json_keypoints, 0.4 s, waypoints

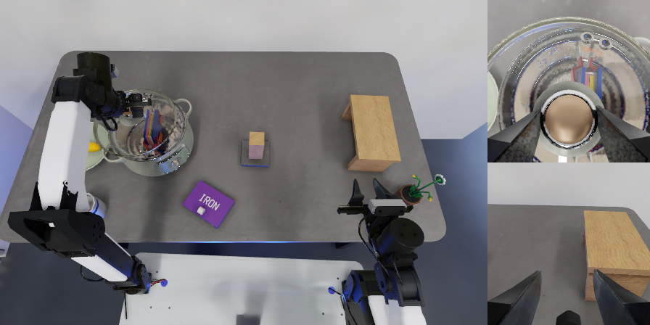R 249 -288 201, 96 3 -26, 4 -100 1, 44. L 422 337 230, 45 5 -89, 12 -99 1, 45. Camera -2 10 855, 41 1 -91, 4 -100 0
{"right": {"points": [133.1, -292.4, 232.2, 247.5, -256.3, 200.3, 250.0, -320.2, 200.7]}, "left": {"points": [367.4, 331.6, 337.0, 425.4, 304.9, 230.3, 417.8, 369.9, 229.9]}}

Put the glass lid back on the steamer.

{"right": {"points": [133.1, -292.4, 232.1, 247.6, -256.2, 200.1, 250.0, -320.4, 200.5]}, "left": {"points": [374.5, 315.4, 311.7, 434.4, 295.1, 207.3, 432.5, 340.1, 207.1]}}
